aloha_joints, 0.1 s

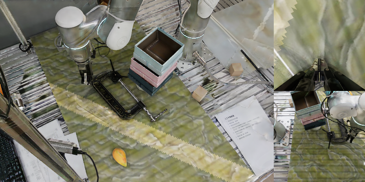R joints 4 -31 1 119 -2 60 34, 552 -53 19, 1 0 -100, -45 -89 0, 0. Camera 650 595 1007, -25 -43 -87, -87 48 1
[0.075, -0.549, 0.024, 2.077, -0.034, 1.051, 0.593, 0.00]

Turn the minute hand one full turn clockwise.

[0.082, -0.539, 0.025, 2.099, -0.034, 1.057, 0.600, 0.00]
